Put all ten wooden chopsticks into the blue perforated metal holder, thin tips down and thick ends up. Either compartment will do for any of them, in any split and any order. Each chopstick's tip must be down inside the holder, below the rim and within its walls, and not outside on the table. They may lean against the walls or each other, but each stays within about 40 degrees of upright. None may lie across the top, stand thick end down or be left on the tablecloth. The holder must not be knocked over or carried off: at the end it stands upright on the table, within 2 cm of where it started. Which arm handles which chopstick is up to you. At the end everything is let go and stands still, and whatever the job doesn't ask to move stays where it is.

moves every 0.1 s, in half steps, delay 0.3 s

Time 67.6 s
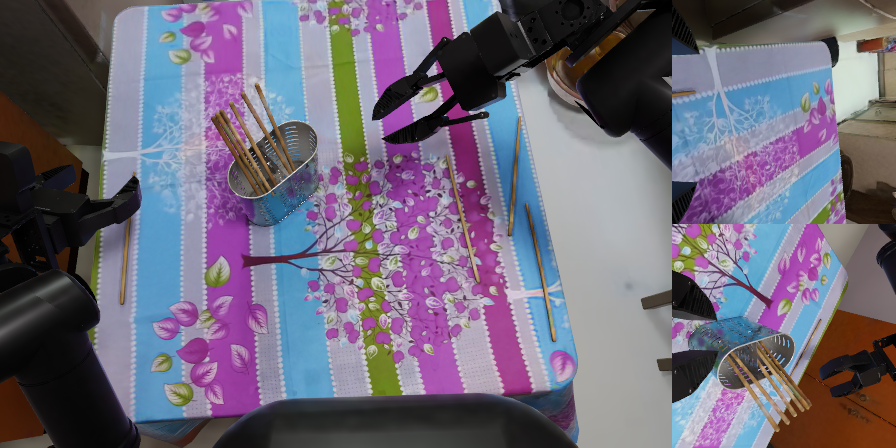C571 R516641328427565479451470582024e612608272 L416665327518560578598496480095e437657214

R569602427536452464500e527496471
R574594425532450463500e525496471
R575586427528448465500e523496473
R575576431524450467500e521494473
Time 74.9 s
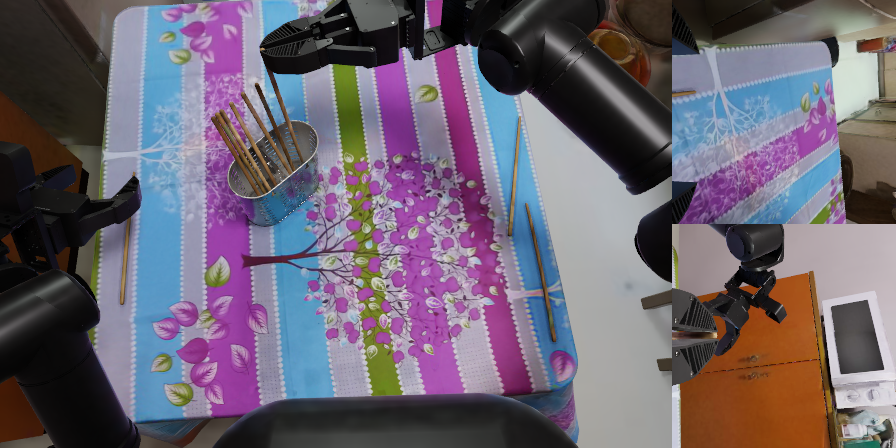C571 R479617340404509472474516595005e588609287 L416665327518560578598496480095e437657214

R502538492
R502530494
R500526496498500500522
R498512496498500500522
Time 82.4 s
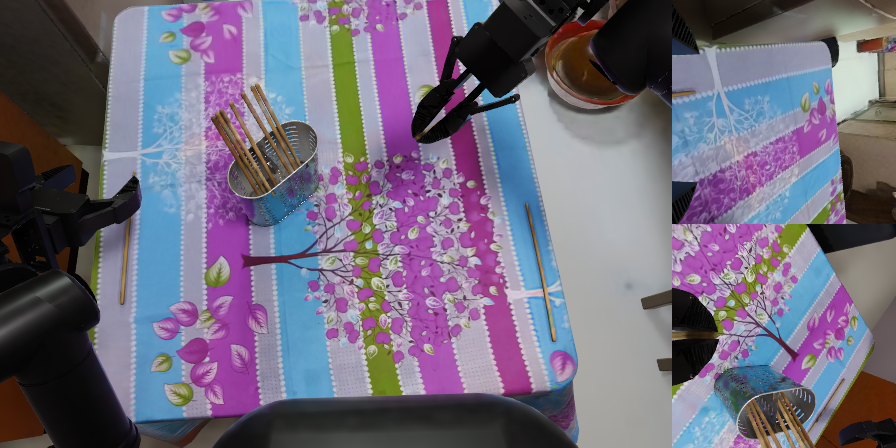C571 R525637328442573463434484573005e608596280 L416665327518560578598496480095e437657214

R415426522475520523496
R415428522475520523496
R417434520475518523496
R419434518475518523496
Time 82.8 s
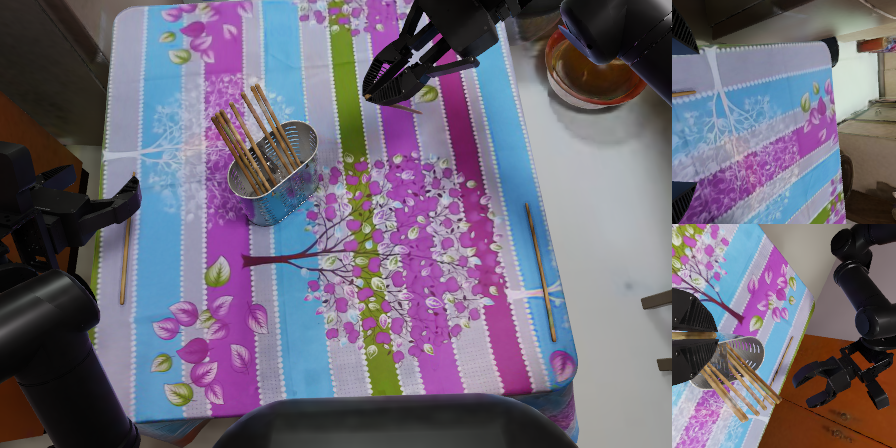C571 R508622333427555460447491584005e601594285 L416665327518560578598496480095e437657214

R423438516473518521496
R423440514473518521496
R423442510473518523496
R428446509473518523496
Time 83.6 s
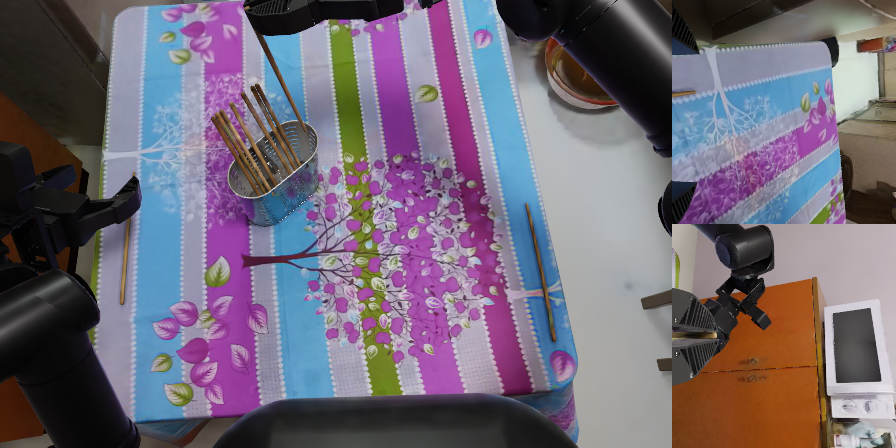C571 R476598340406515471472513595005e588597291 L416665327518560578598496480095e437657214

hold
hold
hold
hold
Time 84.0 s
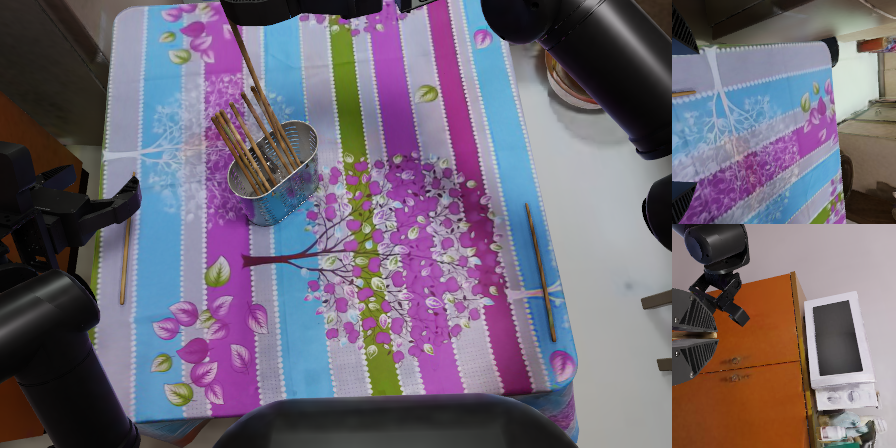C571 R472595340404509473474517595005e586599291 L416665327518560578598496480095e437657214

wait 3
R502522496
R506546492
R510570492
R512576493
R510566490
R510566490
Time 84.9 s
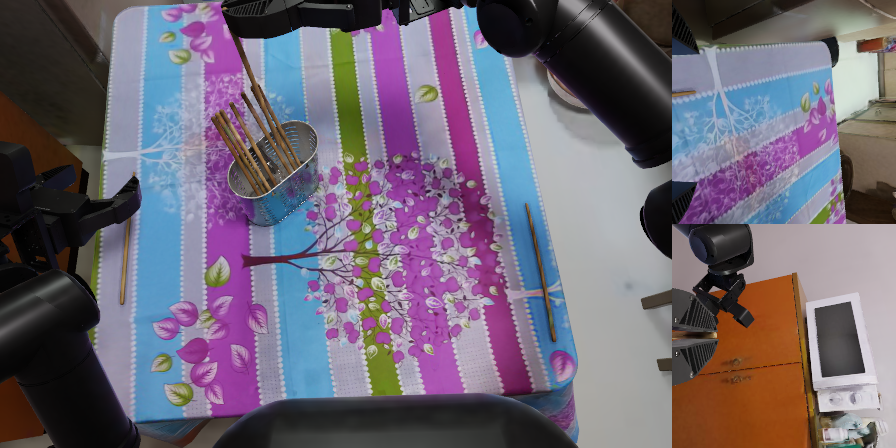C571 R472600339404508472474517595005e586602290 L416665327518560578598496480095e437657214

R510570490
R510566492
R512566495
R514570493
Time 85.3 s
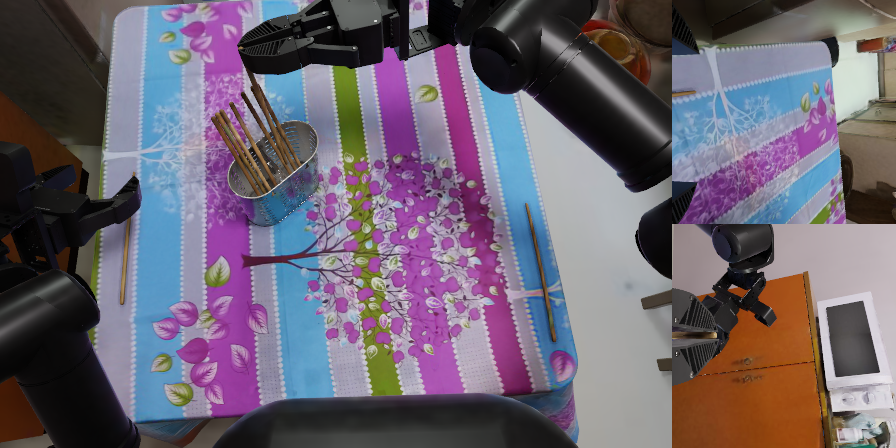C571 R474613337404508472474516595005e588608287 L416665327518560578598496480095e437657214

R512558495
R510544496
R508536498
R506530498500500500521
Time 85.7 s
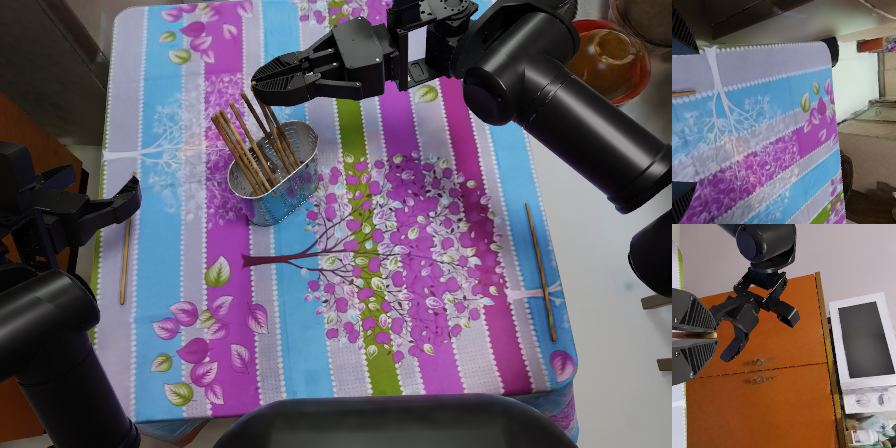C571 R476626335404508472474517595005e589613285 L416665327518560578598496480095e437657214

R502514500498500500521
R500504500500500500518
R502504500500500500508
R539478512
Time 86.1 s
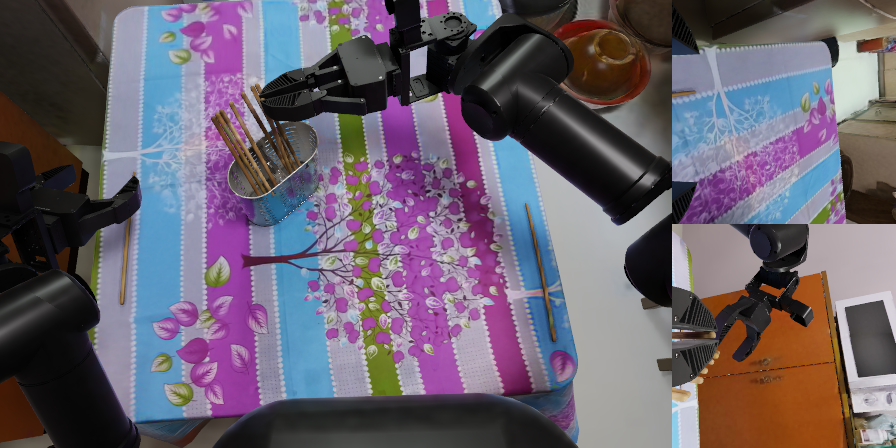C571 R477631334404508472474517595012e589616283 L416665327518560578598496480095e437657214

R579454524
R601434525514504499500
R598434507524506497500
R558460497516502497500
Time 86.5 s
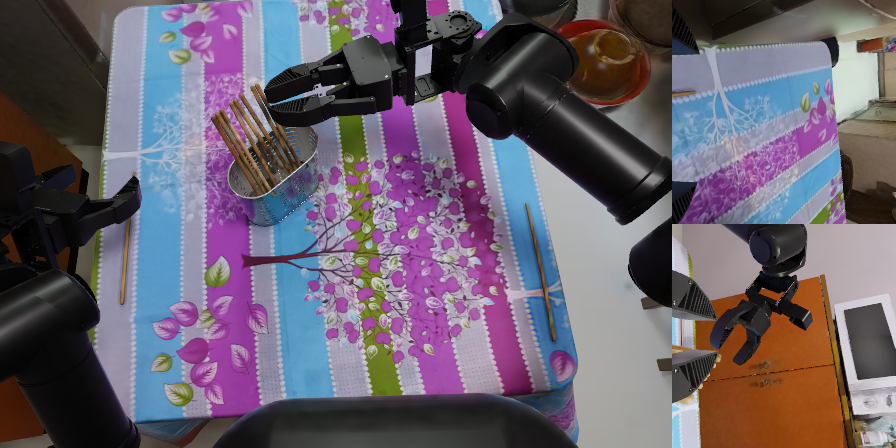C571 R481629335404508472473518595025e591615283 L416665327518560578598496480095e437657214

R520486499506500498500
R498500496
hold
hold
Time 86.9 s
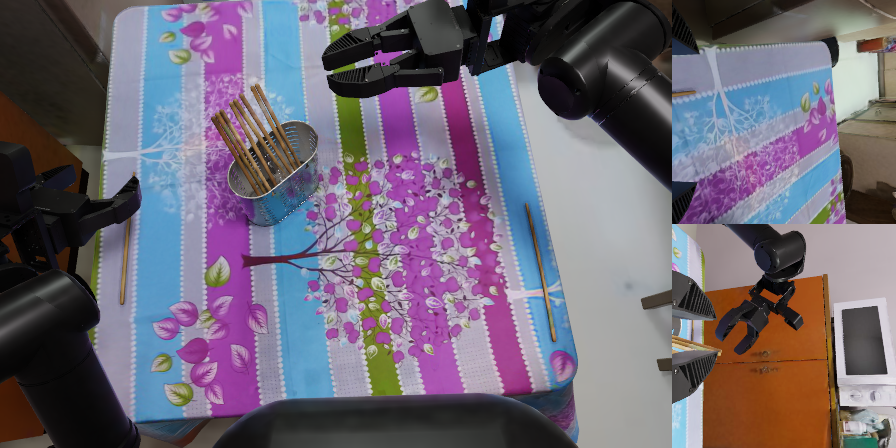C571 R497619337404512476476508597025e603609280 L416665327518560578598496480095e437657214

R502504498e502502498
R508512494506500500500e506508490
R520526491512502499500e515518481
R537538488518504497500e525524469
R547548484522504495500e532526461
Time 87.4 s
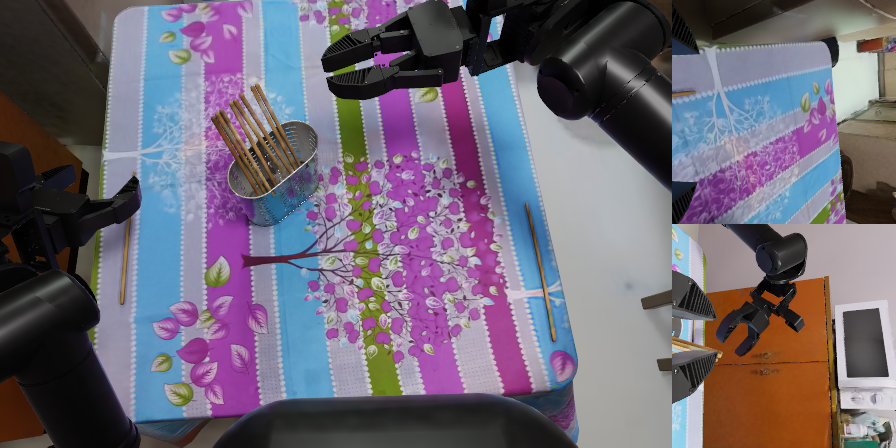C571 R497620337404513475476507597025e603609279 L416665327518560578598496480095e437657214

R555558477526502491500e534528454
R564568465533500487500e539530444
R572574455537498486500e543526436
R579582444537494482500e547520430
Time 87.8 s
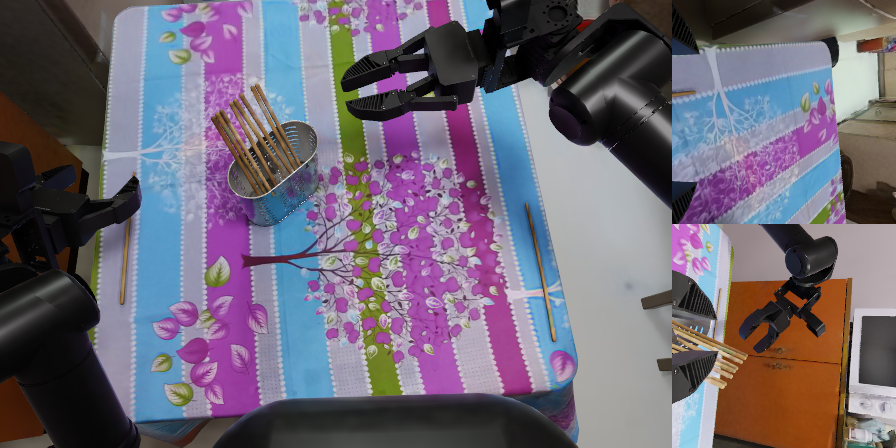C571 R504628334404519479477494597025e608614273 L416665327518560578598496480095e437657214

R581586434539490476500e547512426
R586590422541486470500e548504422
R590592412540480466500e548494422
R597592404538474460500e545484426
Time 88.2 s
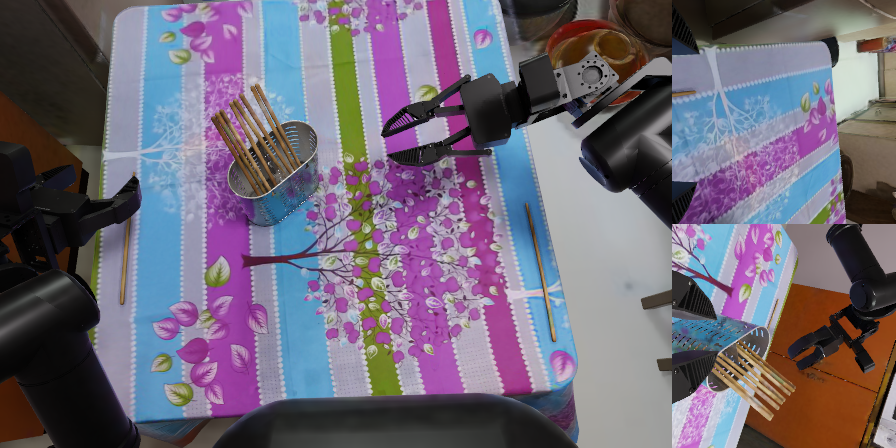C571 R518644324409537483471471591025e616618260 L416665327518560578598496480095e437657214

R599590398536468458500e541474432
R601584397534460456500e539466438
R607580397530456453500e534460448
R607568401526454455500e530456455
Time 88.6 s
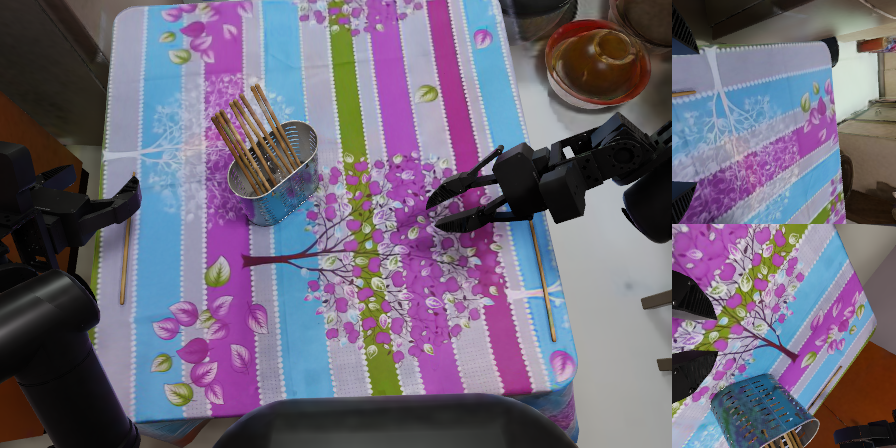C571 R537664306425564484447457573025e625616245 L416665327518560578598496480095e437657214

R607558405520452457500e526454465
R604548415516450459500e521456475
R601538429514452461500e517458483
R591528442510456464500e513460489
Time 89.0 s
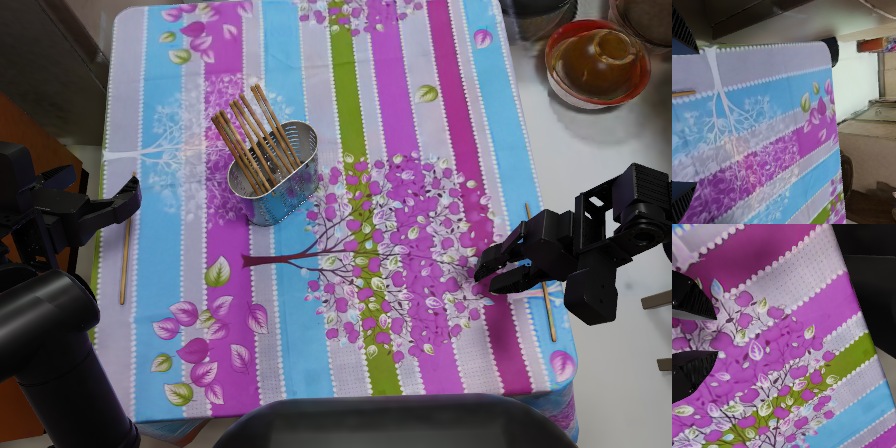C571 R559680286456588482415467541025e632609235 L416665327518560578598496480095e437657214

R578518454507460470500e510466494
R562510465505468476500e508472496
R545504476503476484500e506478498
R527502487502486490500e502488500
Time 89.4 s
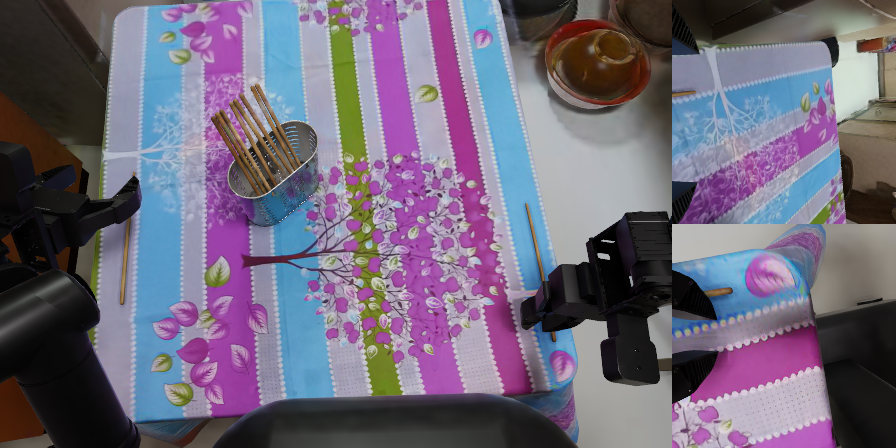C571 R579687272488597481401489508025e635601232 L416665327518560578598496480095e437657214

R512500497502494496500e502494500
hold
hold
hold
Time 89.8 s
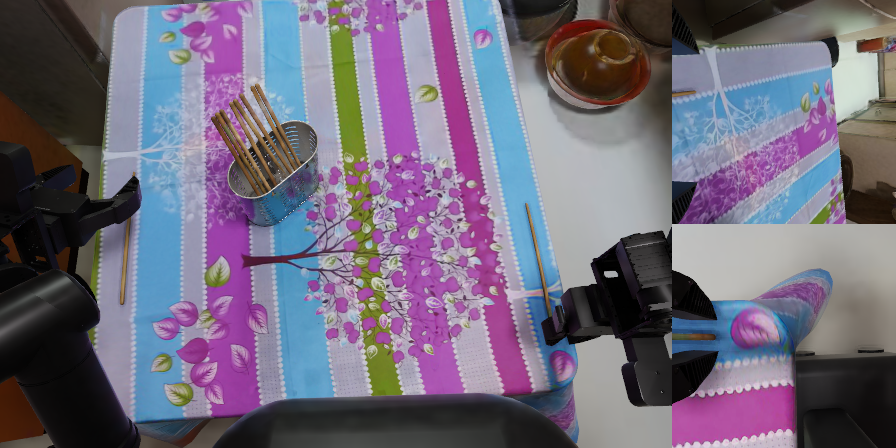C571 R586689268501598483400500494025e636597231 L416665327518560578598496480095e437657214

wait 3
R496510502500502500493
R494520504500504500493
R494520502498504500494
R498514502
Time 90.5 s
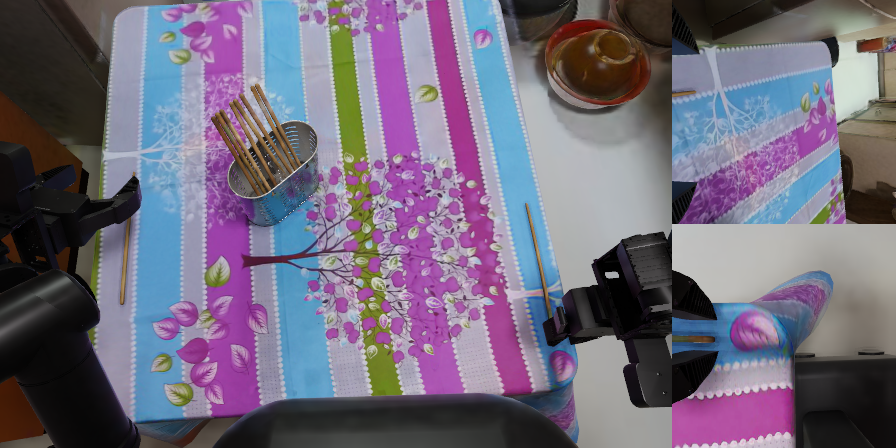C571 R587689268501599483400500493024e636598231 L416665327518560578598496480095e437657214

R498506502500500500480
R500504500500500500481
R500502500500500500488
hold
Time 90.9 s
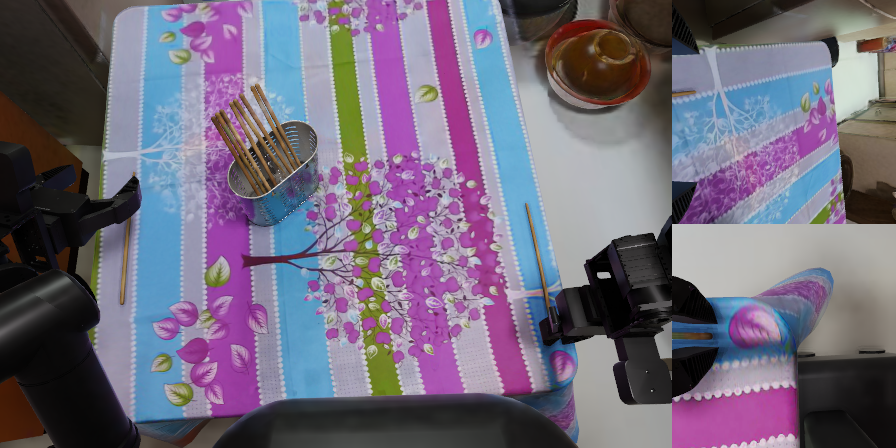C571 R586692269501598482400500494016e635601232 L416665327518560578598496480095e437657214

R494482506496506506500
R488462509494512510500
R481446525489520512496
R470440533485526517496
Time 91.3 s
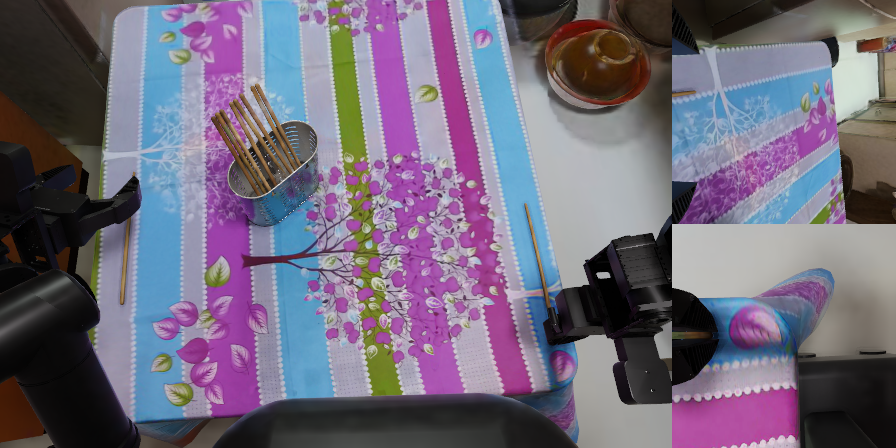C571 R585691268500598482400499495005e635601232 L416665327518560578598496480095e437657214

R462442542485528519496
R460446546483528519496
R452448546483530521496
R448448550483530521496
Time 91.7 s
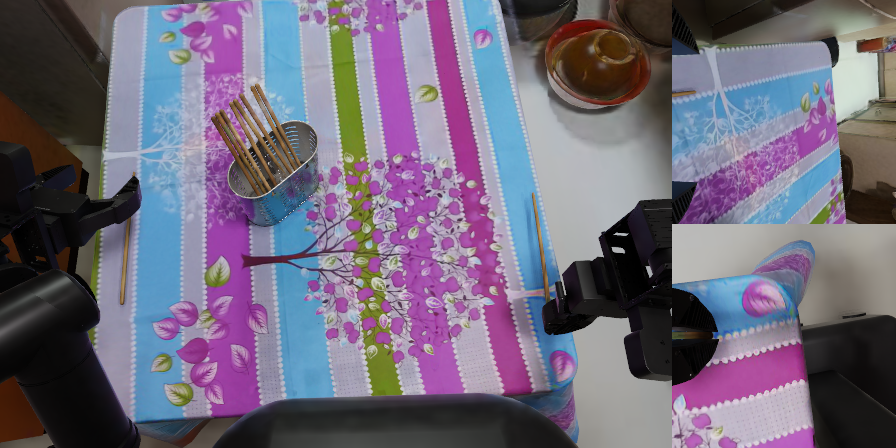C571 R580680273486595474401488510005e635598235 L416665327518560578598496480095e437657214

R446446550483528519496
R442446549483528521496e489516526
R442446549483528521496e489508526
R442446551483528519496
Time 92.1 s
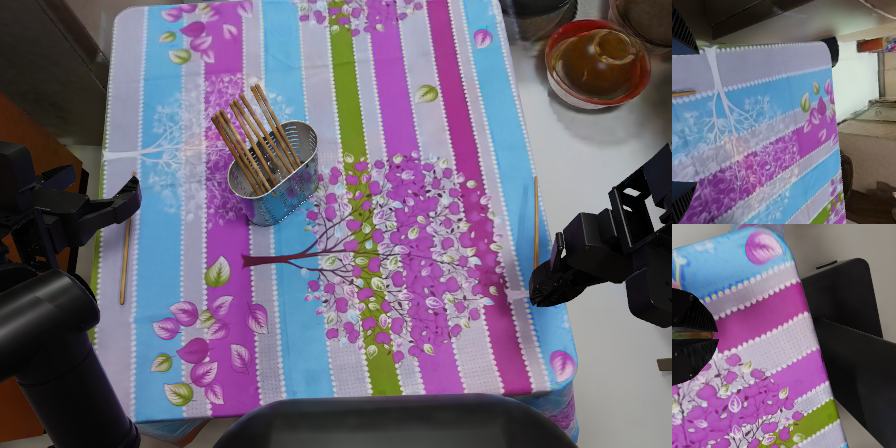C571 R570669281467588466408477532005e633604238 L416665327518560578598496480095e437657214

R438446551483528521496
R436444551483528521496
R436444551481526521496
R434442551481526521496e487508527
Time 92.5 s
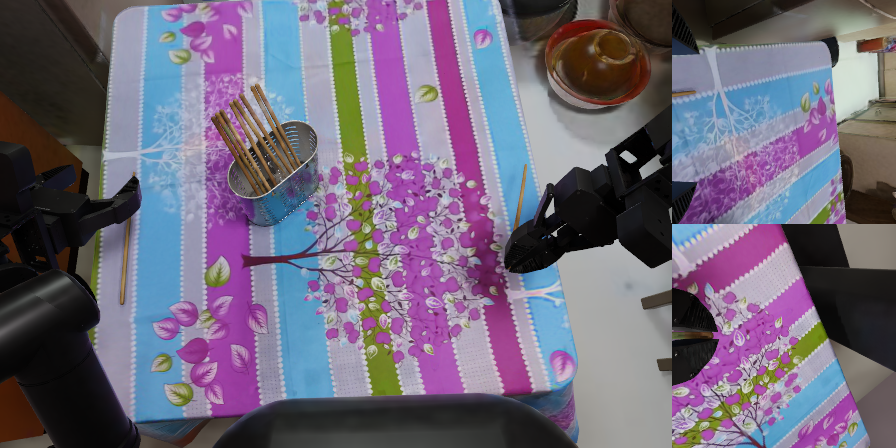C571 R557658291447577465421470553005e630608243 L416665327518560578598496480095e437657214

R432442551483528521496e487504527
R434444551483526519496
R428440549481526521496
R426438551481526523496
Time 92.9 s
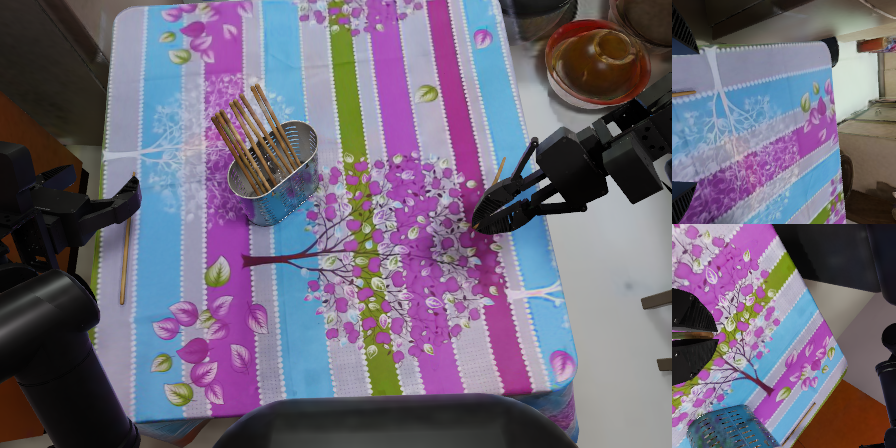C571 R544646302429563468438467572005e627612248 L416665327518560578598496480095e437657214

R426440549483526521496
R426440549483526521496
R424438547483524521496
R424436547481524521496
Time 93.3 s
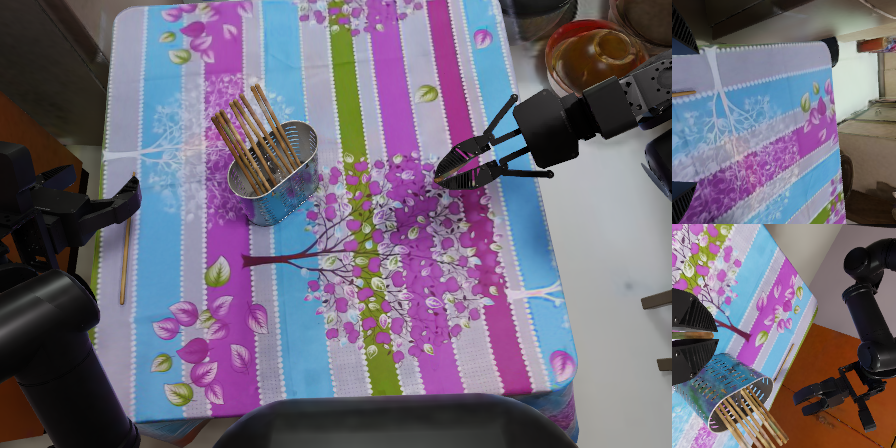C571 R530634312415547476459471586005e623615253 L416665327518560578598496480095e437657214

R422434546481524521496
R422436546483526521496
R422436544483526523496
R422434544483524523496
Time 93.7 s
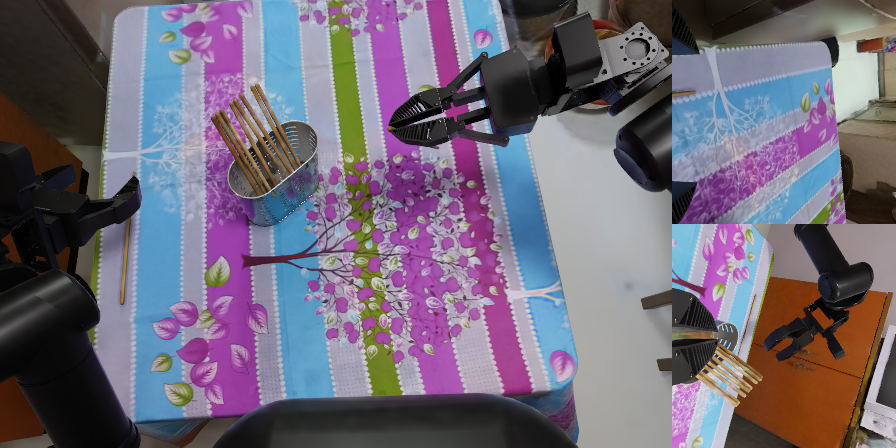C571 R514622323406531488481479596005e617619258 L416665327518560578598496480095e437657214

R420434544481524521496
R420432544481524521496
R420432542483524523496
R418432542483524523496
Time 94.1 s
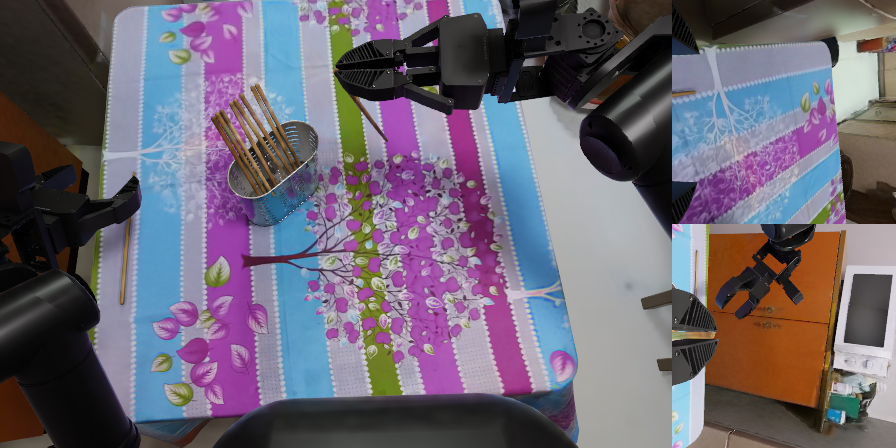C571 R498610333401515504503491600005e608624264 L416665327518560578598496480095e437657214

R432446533485520517496
R449456526487514513496
R475476515494508508496
R492492504
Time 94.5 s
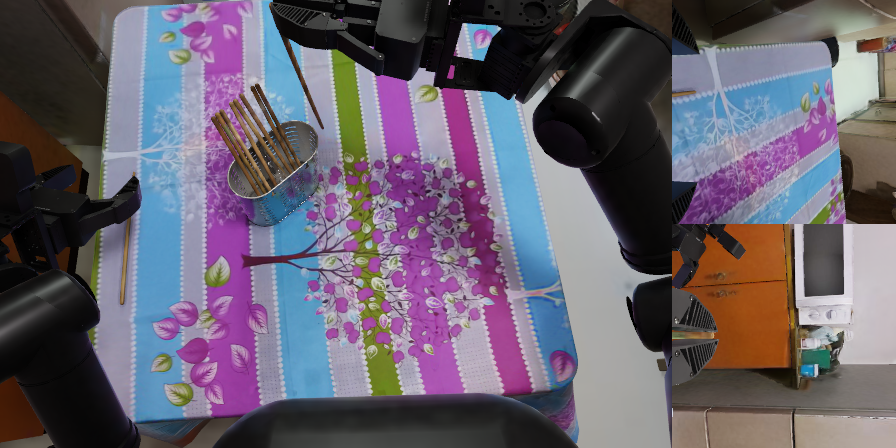C571 R482597342402502521521506598005e595629271 L416665327518560578598496480095e437657214

hold
hold
hold
hold
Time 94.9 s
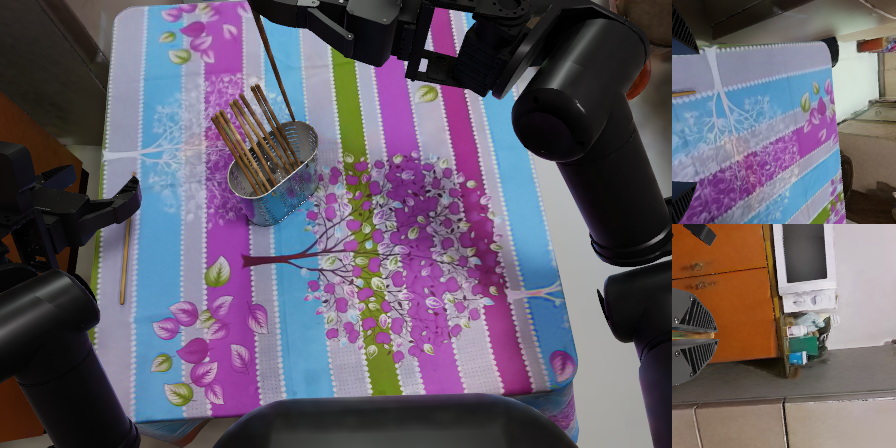C571 R478593345403499526526510596005e589630273 L416665327518560578598496480095e437657214

R504522498
R506546494
R508572490
R507578486
R507568488
R507568488
R510574490
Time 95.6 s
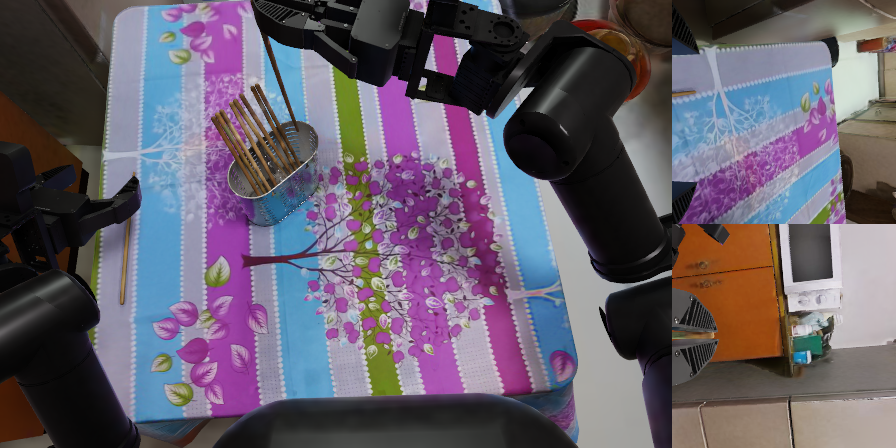C571 R479602344404498526526510596005e590634269 L416665327518560578598496480095e437657214

R508572490
R508572492
R510574490
R508562492
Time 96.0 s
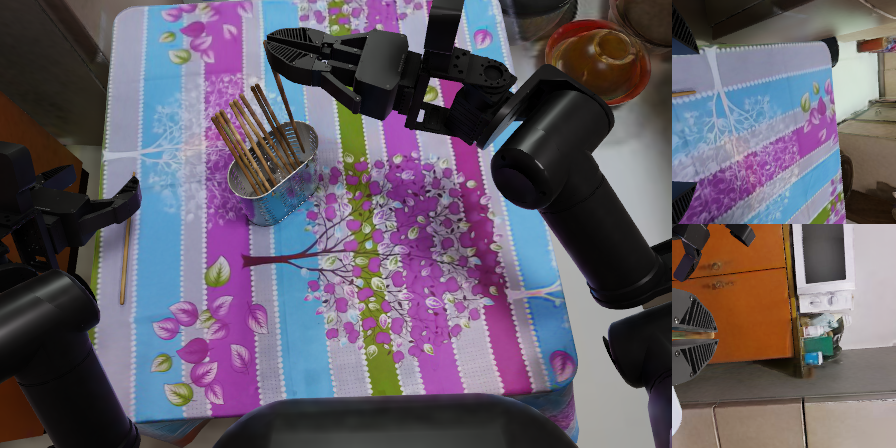C571 R480615342404498526526510596005e593638262 L416665327518560578598496480095e437657214

R506548494
R504538496
R502532496498500498522
R502516498498498500522
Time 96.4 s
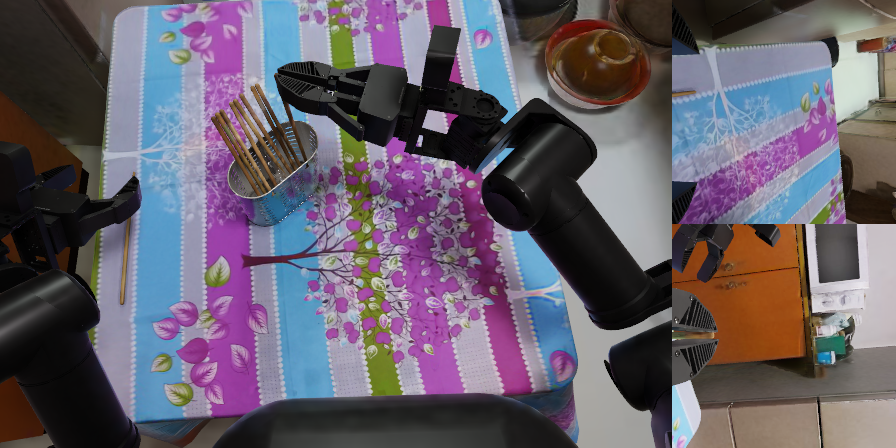C571 R482626340404498526526510596005e594641257 L416665327518560578598496480095e437657214

R502504500500498500518
R502506502498500500507
R530484491
R561464483
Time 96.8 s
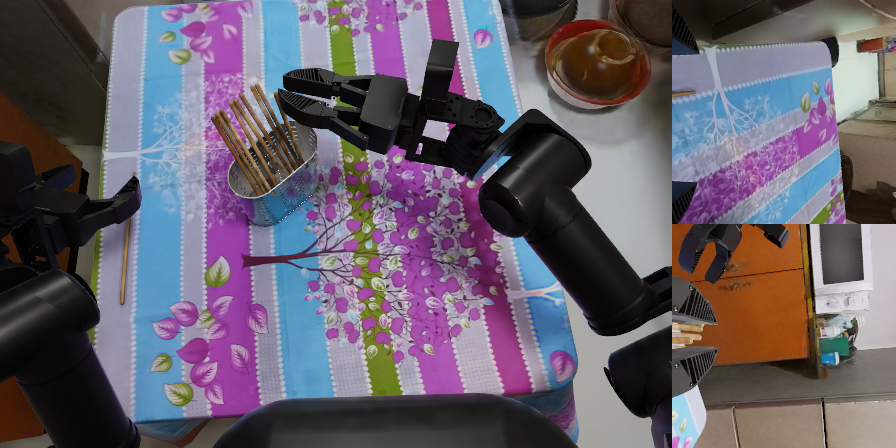C571 R482630340403498526525510596021e594641255 L416665327518560578598496480095e437657214

R589444486
R595440486
R601438489
R599440489
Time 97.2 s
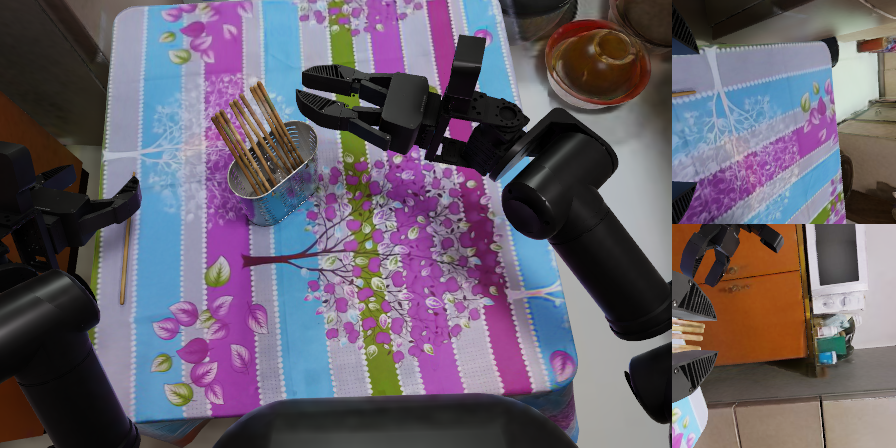C571 R490626338403498526525512596025e600639253 L416665327518560578598496480095e437657214

R591444490e551464470
R583450490e545466472
R546470494
R516492499
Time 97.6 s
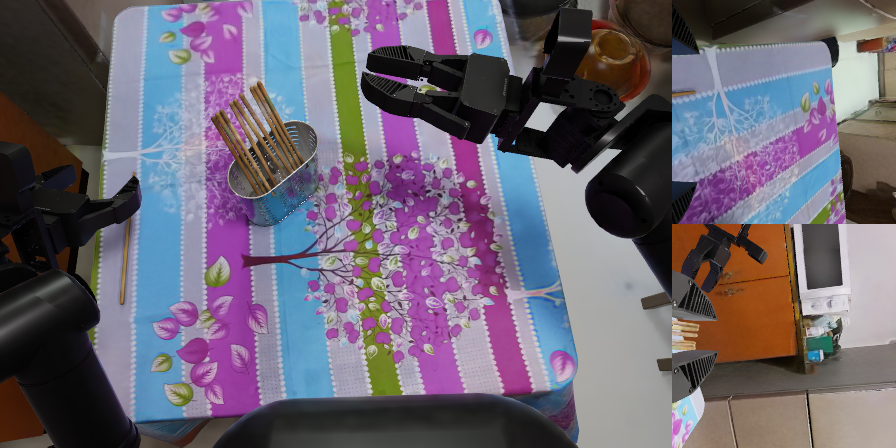C571 R510614335403498525525511596025e613631248 L416665327518560578598496480095e437657214

R500502496
hold
hold
hold
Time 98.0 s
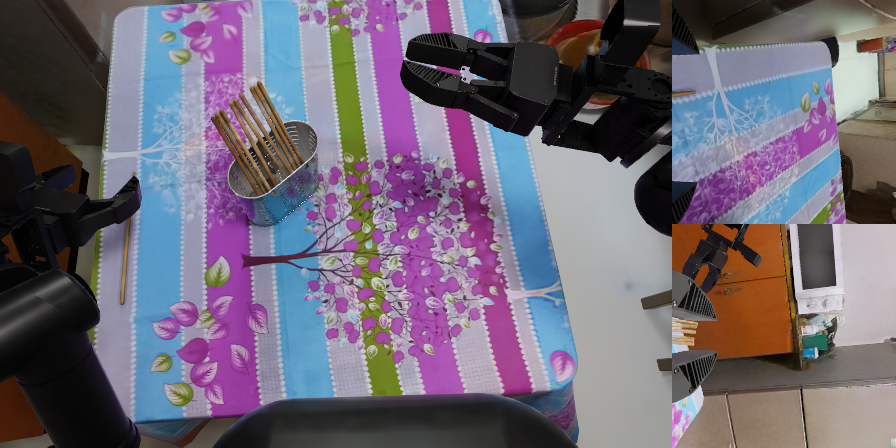C571 R518609334403498526526511596025e618627245 L416665327518560578598496480095e437657214

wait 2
L496500500500500502500e496500498
L482500497500502510500e486498491
L462500494499504522500e473496483
L444502489499506532500e459492472
L433500487498510542500e446486463
L425496487498514550500e436480459
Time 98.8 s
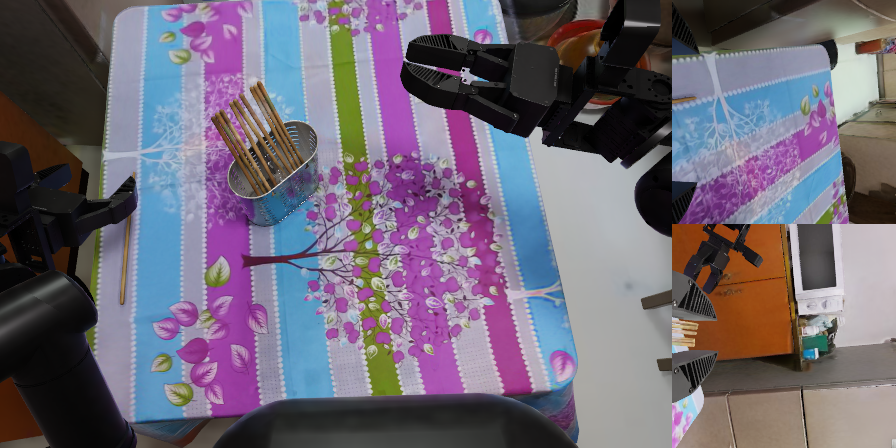C571 R518609334403498526525511596025e618627245 L414665327515561578598501480095e435657213

L422488488497518558500e426472455
L424482489497524562500e418462454
L436478491495530566500e412452454
L448478496493536570500e410440458
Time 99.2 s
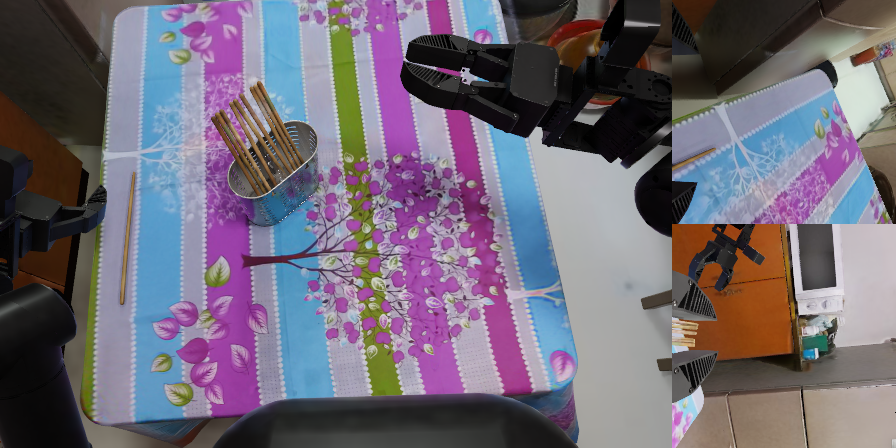C571 R518609334403498526525511596025e618627245 L400663325502564577590531471095e424653206

L470478501491544572500e408430464
L488484501487550571500e409420470
L510494500485558569500e413410478
L528508495483562567500e418404488
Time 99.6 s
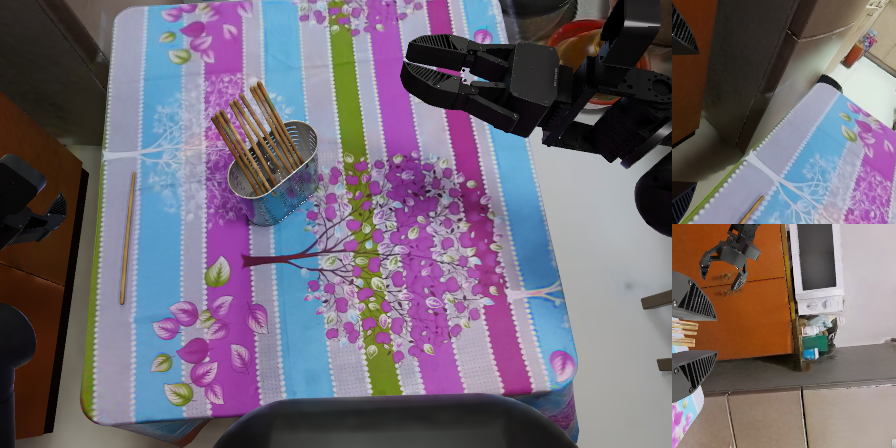C571 R518609334403498526525511596025e618627245 L389658325490563577557567452095e406643198

L543526488479566563500e426398499
L557542479473570559500e433396513
L560554465469572555500e443396525
L560564451468574549500e452398534
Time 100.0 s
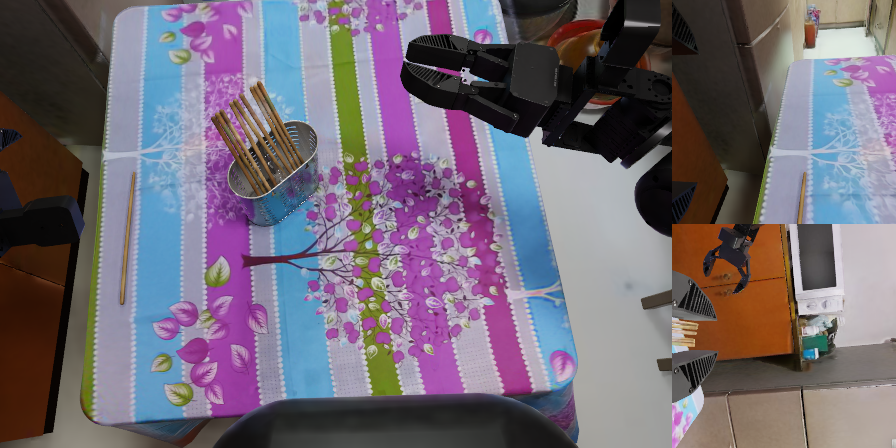C571 R518609334403498526525511596025e618627245 L393656325490566575495575434095e389625194

L555572436466572542500e462404542
L548574424464568538500e472410551
L538572414462564534500e479420555
L526566411463560530500e487430557
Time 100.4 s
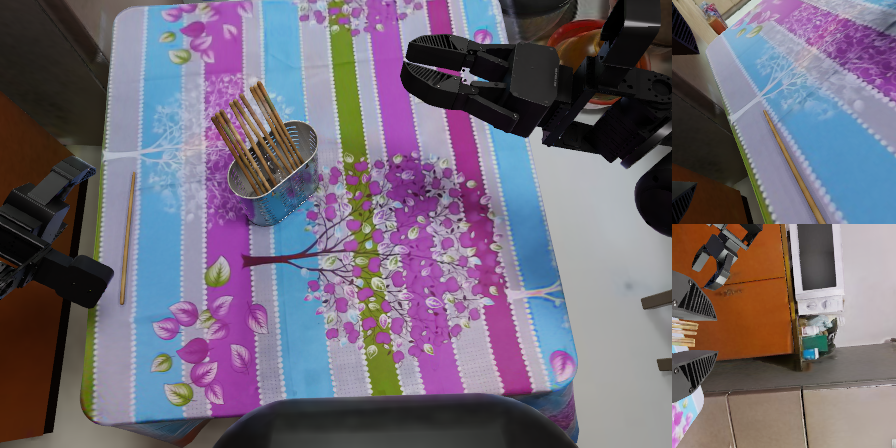C571 R518609334403498526525511596025e618627245 L406667317500578562436548440095e378605200

L514556413465554524500e493440558
L506546416467548521500e500452552
L499536426471540519500e502460548
L495526442477530515500e504468540
